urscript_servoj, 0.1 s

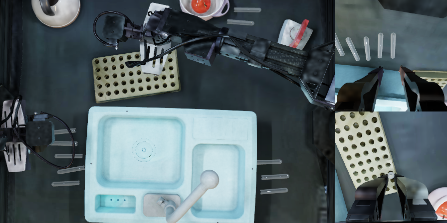R joints -22 32 -17 3 61 -15, 187 46 79, 4 22 -98, 99 -13 1, 9. L joints -15 -44 68 10 44 -29, -23 286 90, 1 -37 -93, 99 12 -3, 25. Camera 3 1 875, 4 0 -100, 1 -100 0
servoj([-0.3821, 0.5658, -0.2914, 0.0588, 1.0578, -0.2591]) # right
rq_move(217) # right
servoj([-0.2608, -0.7630, 1.1952, 0.1694, 0.7688, -0.5034]) # left
rq_move(151) # left

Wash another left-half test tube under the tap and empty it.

servoj([-0.3853, 0.5617, -0.2580, 0.0594, 1.0217, -0.2635]) # right
rq_move(255) # right
servoj([-0.2320, -0.5444, 1.2550, 0.2213, 0.5557, -0.5085]) # left
